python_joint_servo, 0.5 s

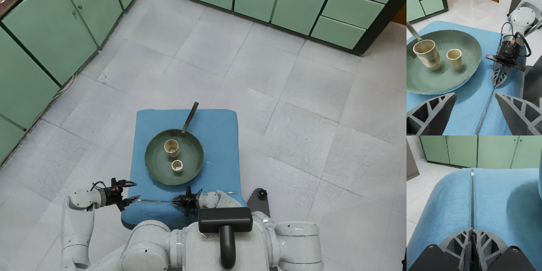R joints -82 -98 44 -35 -18 -21 27, 218 215 7, 8 87 -49, 100 -9 0, 3. L joints 134 -34 -116 -89 -21 -15 -69, 240 364 221, 29 -69 -67, -93 -37 -2, 49. Camera 9 39 1412, 38 1 -92, -2 -100 -2
right.servo_j([-1.427, -1.704, 0.775, -0.614, -0.306, -0.371, 0.465])
right.gripper.move(0.003)
left.servo_j([2.346, -0.595, -2.022, -1.558, -0.358, -0.259, -1.210])
left.gripper.move(0.049)

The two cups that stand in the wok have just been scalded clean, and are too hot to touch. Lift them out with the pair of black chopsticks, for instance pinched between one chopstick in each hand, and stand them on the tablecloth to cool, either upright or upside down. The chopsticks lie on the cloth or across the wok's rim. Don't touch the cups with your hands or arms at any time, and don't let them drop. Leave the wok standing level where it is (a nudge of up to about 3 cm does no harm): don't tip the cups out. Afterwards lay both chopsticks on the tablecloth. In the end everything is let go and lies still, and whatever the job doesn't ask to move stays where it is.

right.servo_j([-1.525, -1.597, 0.787, -0.909, -0.267, -0.297, 0.566])
right.gripper.move(0.000)
left.servo_j([2.252, -0.537, -1.890, -1.457, -0.342, -0.377, -1.261])
left.gripper.move(0.039)
